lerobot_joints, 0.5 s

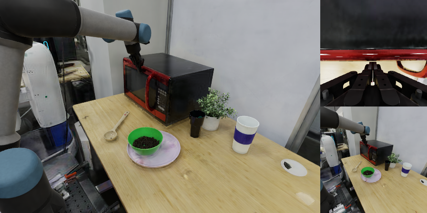R joints -161 -65 77 -115 -96 23, 639 340 274, 25 -2 -97, -8 -100 0, 1. Camera 60 -475 589, 59 65 -49, 74 -67 1
{"j1.pos": -160.6, "j2.pos": -65.3, "j3.pos": 77.3, "j4.pos": -115.4, "j5.pos": -96.0, "j6.pos": 23.4, "grip.pos": 1}

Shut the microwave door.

{"j1.pos": -160.0, "j2.pos": -74.4, "j3.pos": 83.2, "j4.pos": -112.4, "j5.pos": -96.4, "j6.pos": 24.0, "grip.pos": 48}
